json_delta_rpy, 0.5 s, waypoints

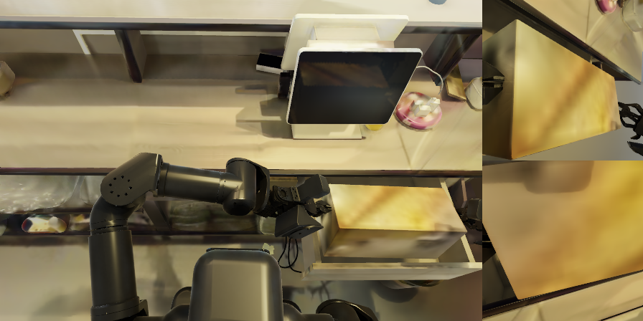R 318 -651 105, 43 25 -87, 90 -23 38, 0. L 330 -266 115, 13 -82 -55, -99 -15 -1, 0. Camera -2 2 958, 51 -3 -86, -1 -100 2

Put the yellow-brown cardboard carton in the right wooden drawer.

{"right": {"position": {"x": -0.2, "y": -20.0, "z": -90.0}, "rotation": {"roll": -2.3, "pitch": 0.0, "yaw": 2.8}}, "left": {"position": {"x": -10.4, "y": -29.9, "z": -90.0}, "rotation": {"roll": -0.8, "pitch": 0.1, "yaw": 2.3}}}
